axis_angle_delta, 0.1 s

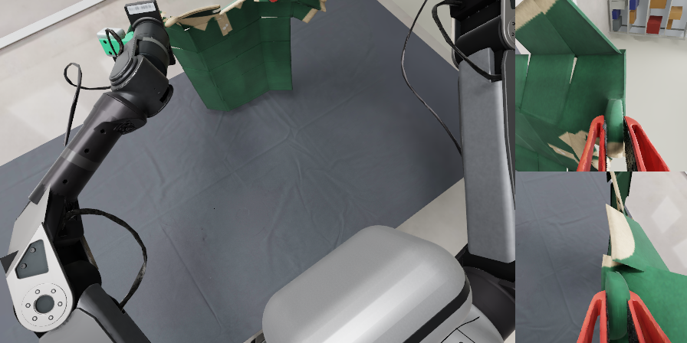R 624 -258 498, 36 61 -71, 90 -43 8, 12. L 703 -43 493, 83 -42 -37, 34 -13 93, 12. Camera 218 67 926, 27 -19 -94, -58 -82 0

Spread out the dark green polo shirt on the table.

right position: 0.0 0.0 0.5; rotation: 0.52 -0.64 0.56 0.2; gripper: 0.0
left position: 0.0 0.2 0.6; rotation: -0.95 -0.27 -0.16 0.2; gripper: 0.0
